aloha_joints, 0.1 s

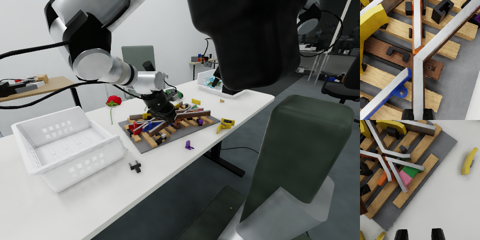R joints 13 -64 11 -134 -41 49 -78, 217 -267 176, 35 27 -90, 51 -86 -6, 25. L joints -43 50 -70 -102 43 35 99, 236 67 75, 11 -49 -86, -97 -22 0, 9. Camera -295 509 447, 62 -62 -48, -70 -71 0
[-0.757, 0.870, -1.230, -1.784, 0.759, 0.619, 1.736, 0.10, 0.231, -1.122, 0.194, -2.332, -0.708, 0.857, -1.362, 0.28]

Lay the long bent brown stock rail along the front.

[-0.756, 0.862, -1.235, -1.767, 0.760, 0.608, 1.744, 0.00, 0.231, -1.116, 0.196, -2.341, -0.687, 0.875, -1.352, 0.28]
